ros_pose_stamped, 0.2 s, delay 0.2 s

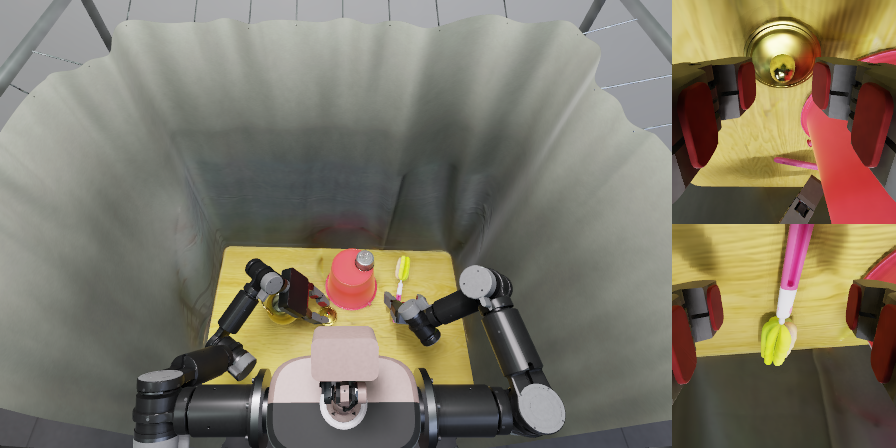R 451 -243 63, 60 1 -80, 8 99 8, 106. L 399 60 48, -2 -48 -88, 100 -5 1, 53. Camera -108 10 1445, 55 0 -84, 0 -100 0
right_pose: {position: {x: 0.4513, y: -0.2430, z: 0.0628}, orientation: {x: 0.053, y: 0.947, z: 0.024, w: 0.316}}
right_gripper: {position: 0.1060}
left_pose: {position: {x: 0.3990, y: 0.0603, z: 0.0483}, orientation: {x: 0.704, y: 0.665, z: -0.179, w: 0.174}}
left_gripper: {position: 0.0527}

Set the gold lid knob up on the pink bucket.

right_pose: {position: {x: 0.4513, y: -0.2430, z: 0.0629}, orientation: {x: 0.052, y: 0.947, z: 0.024, w: 0.317}}
right_gripper: {position: 0.1059}
left_pose: {position: {x: 0.3976, y: 0.0477, z: 0.0266}, orientation: {x: 0.703, y: 0.666, z: -0.180, w: 0.173}}
left_gripper: {position: 0.0512}
